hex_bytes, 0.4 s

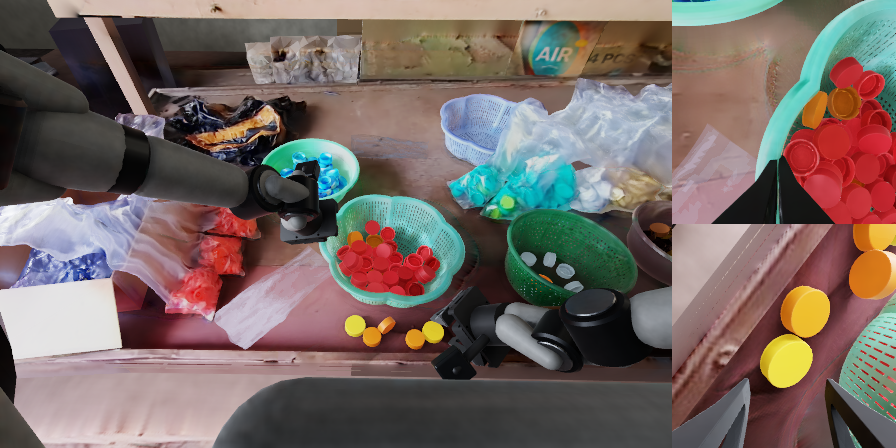R 187 533 265, -36 86 37, -60 -52 61, 47. L -21 478 440, 32 83 45, 95 -30 -12, 1. Base. Camera 564, 0 72 69, 100 0 0

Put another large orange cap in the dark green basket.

7E888F575AEB7EE810769800800800800800800FFF800800800
